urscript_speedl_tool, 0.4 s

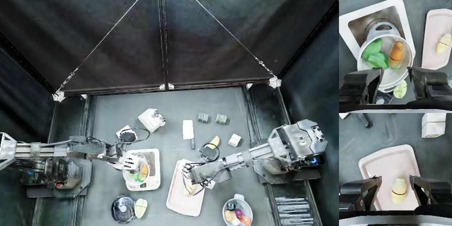R 89 935 134, 6 99 15, 84 3 -54, 52. L -162 889 149, 39 91 -12, 88 -41 -26, 40. Camera 1009, -2 91 42, 100 2 0

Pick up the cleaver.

speedl(in_tool([0.105, -0.053, 0.010, 0.18, 0.46, -0.44]), a=5) # right
rq_move(76) # right
speedl(in_tool([0.000, 0.000, 0.000, 0.00, 0.00, 0.00]), a=5) # left
rq_move(100) # left
